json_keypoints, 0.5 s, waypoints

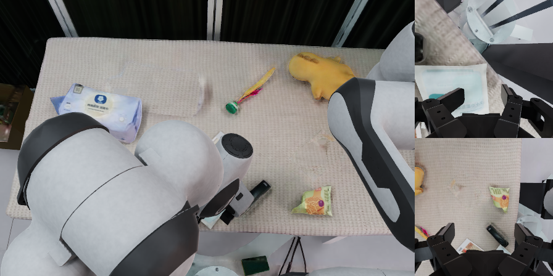R 328 -253 313, -2 -1 -100, -100 -1 2, 85. L 204 56 22, -25 20 -95, -73 60 32, 55. Camera -8 52 1058, 39 0 -92, 4 -100 2
{"right": {"points": [330.0, -251.8, 433.4, 380.2, -252.2, 312.4, 275.3, -253.4, 314.4]}, "left": {"points": [233.2, 31.9, 135.6, 176.4, 78.3, 33.5, 231.1, 33.3, 9.9]}}

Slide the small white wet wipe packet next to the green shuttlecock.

{"left": {"points": [252.9, 7.4, 127.1, 197.7, 60.5, 27.4, 248.8, 12.1, 1.6]}}
